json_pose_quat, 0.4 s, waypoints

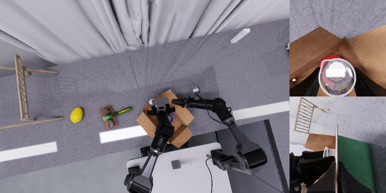R 429 -40 115, 29 92 -26, 20 -33 -92, 3. L 429 45 105, 49 -9 -87, -7 -100 6, 48. Camera 430 129 867, 8 -1 -100, -20 -98 0
{"right": {"position": [0.429, -0.040, 0.115], "rotation": [0.580, -0.795, 0.007, -0.180], "gripper": 0.003}, "left": {"position": [0.429, 0.045, 0.105], "rotation": [0.039, 0.966, -0.027, 0.254], "gripper": 0.048}}

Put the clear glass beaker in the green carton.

{"right": {"position": [0.423, -0.035, 0.109], "rotation": [0.589, -0.792, 0.000, -0.159], "gripper": 0.000}, "left": {"position": [0.432, 0.045, 0.080], "rotation": [0.005, 0.969, -0.029, 0.246], "gripper": 0.038}}
